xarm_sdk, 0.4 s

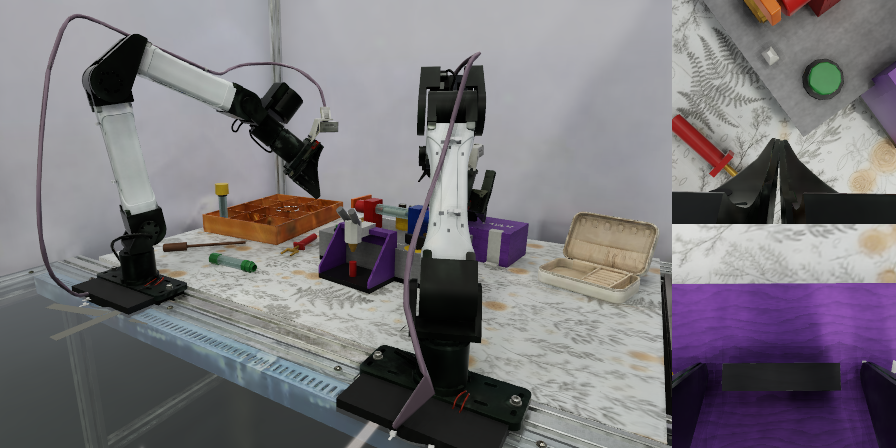R 575 -143 96, 86 -10 -50, -12 -99 0, 91. L 343 125 159, 54 -54 -65, -71 -71 1, 2. Camera -482 -471 350, 81 53 -26, 55 -84 -1
right.set_servo_cartesian([574.9, -143.2, 95.7, 180.0, -60.3, -6.7])
right.set_gripper_position(841)
left.set_servo_cartesian([343.0, 125.1, 158.7, 179.4, -49.5, -44.4])
left.set_gripper_position(22)

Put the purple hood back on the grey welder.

right.set_servo_cartesian([574.0, -142.6, 93.5, 179.8, -59.8, -6.6])
right.set_gripper_position(469)
left.set_servo_cartesian([342.9, 125.1, 158.6, 179.4, -49.6, -44.3])
left.set_gripper_position(9)
